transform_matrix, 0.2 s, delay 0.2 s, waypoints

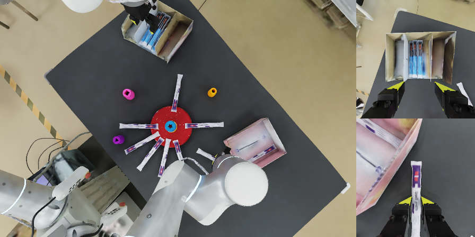R 640 -207 12, 0 0 -100, -92 -40 0, 16. L 745 349 153, 0 0 -100, 33 -94 0, 59. Camera 601 -7 845, 3 4 -100, 77 -64 0
right matrix: 0.402 -0.916 -0.001 0.640 -0.916 -0.402 -0.002 -0.207 0.001 0.002 -1.000 0.012; gripper: 0.016
left matrix: 0.944 0.329 0.001 0.745 0.329 -0.944 -0.002 0.349 0.001 0.003 -1.000 0.153; gripper: 0.059

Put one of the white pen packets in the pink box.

right matrix: 0.395 -0.918 -0.005 0.639 -0.918 -0.395 -0.004 -0.207 0.001 0.007 -1.000 0.072; gripper: 0.000
left matrix: 0.942 0.335 0.000 0.745 0.335 -0.942 0.001 0.349 0.001 -0.001 -1.000 0.153; gripper: 0.060
